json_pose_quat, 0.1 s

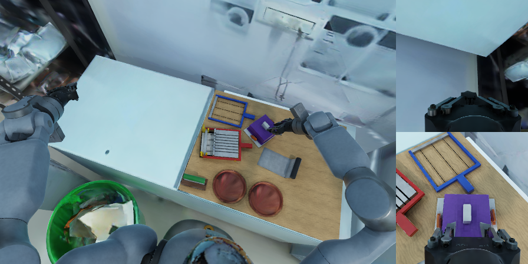R 656 -132 111, 27 38 -88, 81 -58 0, 45. L 416 630 429, 78 34 -52, -41 91 -1, 0. Camera 104 57 1068, 39 14 -91, 33 -95 0
{"right": {"position": [0.656, -0.132, 0.111], "rotation": [0.109, -0.863, -0.444, -0.214], "gripper": 0.045}, "left": {"position": [0.416, 0.630, 0.429], "rotation": [0.479, -0.182, 0.853, 0.099], "gripper": 0.000}}

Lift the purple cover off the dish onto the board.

{"right": {"position": [0.661, -0.125, 0.107], "rotation": [0.110, -0.863, -0.444, -0.214]}, "left": {"position": [0.419, 0.619, 0.426], "rotation": [0.473, -0.169, 0.859, 0.100], "gripper": 0.013}}
